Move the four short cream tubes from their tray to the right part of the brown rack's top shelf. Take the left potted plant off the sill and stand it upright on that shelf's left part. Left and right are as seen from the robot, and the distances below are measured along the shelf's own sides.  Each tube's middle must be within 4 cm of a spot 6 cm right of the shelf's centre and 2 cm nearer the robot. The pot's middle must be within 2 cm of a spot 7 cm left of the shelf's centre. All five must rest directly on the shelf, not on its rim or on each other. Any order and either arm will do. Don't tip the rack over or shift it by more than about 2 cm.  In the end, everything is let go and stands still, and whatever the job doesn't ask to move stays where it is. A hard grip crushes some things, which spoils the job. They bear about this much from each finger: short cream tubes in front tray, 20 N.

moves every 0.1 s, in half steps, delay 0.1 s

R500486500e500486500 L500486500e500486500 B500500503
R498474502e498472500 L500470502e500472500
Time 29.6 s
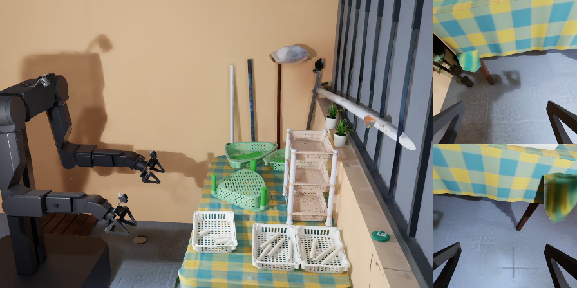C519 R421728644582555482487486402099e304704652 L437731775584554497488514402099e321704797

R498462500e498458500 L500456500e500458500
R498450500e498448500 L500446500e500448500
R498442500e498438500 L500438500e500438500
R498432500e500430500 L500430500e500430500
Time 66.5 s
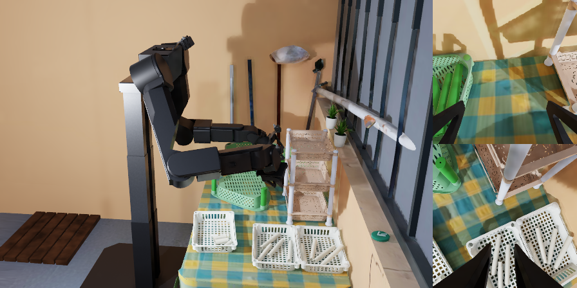C519 R556681626535589530584484448027e468638586 L584688746584554498488514402099e468663768

R382608446483510512500e382560543
R376598443482512516500e384546543
R374584441482512518500e392534540
R383568448484510516500e404522536
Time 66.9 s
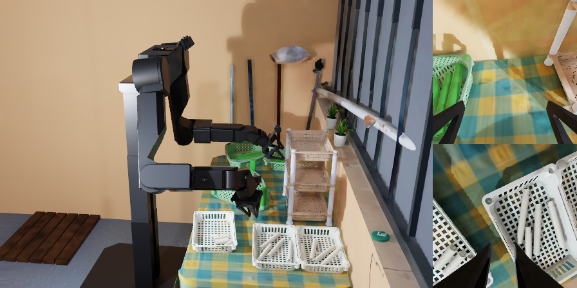C519 R531703613526596513582485445027e446648593 L584688746584554498488514402099e468663768

R398552457486508514500e421512530
R422534470491506511500e442508523
R456518485495504507500e468504516
R488504498e491502509
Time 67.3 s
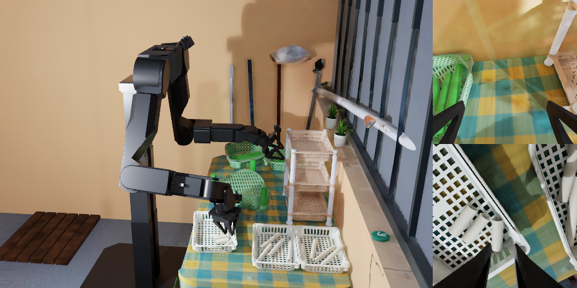C519 R513712605518598504581488443027e433651597 L584688746584554498488514402099e468663768

R503498506
R505498505
R505498505
R502498504
R505498505
R502498504
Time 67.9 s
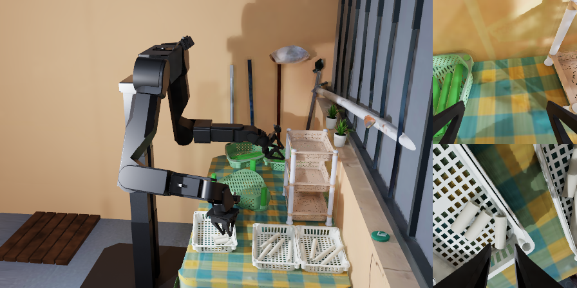C519 R513712605518598504581487443027e432651598 L584688746584554498488514402099e468663768

R502498502
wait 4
R498514500502500498500
R496530499503502496500
R490538501
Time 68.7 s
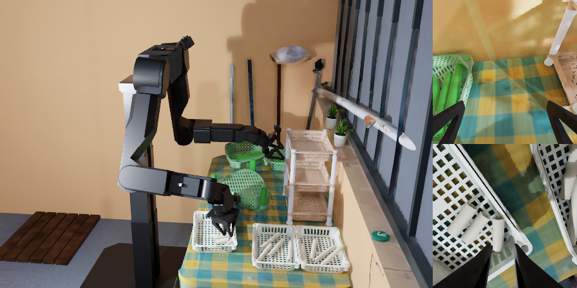C519 R516712605523597504580484442027e432651598 L584688746584554498488514402099e468663768

R480544503501498508500
R482540504501498508500
R488532500
R490524499
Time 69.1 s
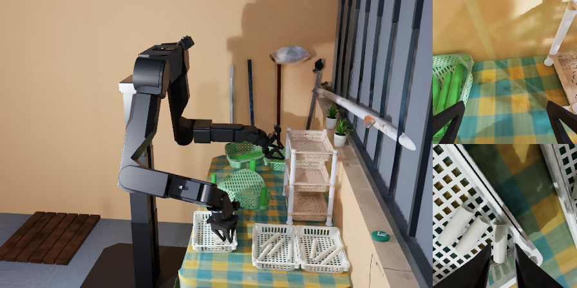C519 R514719605521598505580486441027e432651598 L584688746584554498488514402099e468663768

R490520501
R494516501
R494514501
R496510501
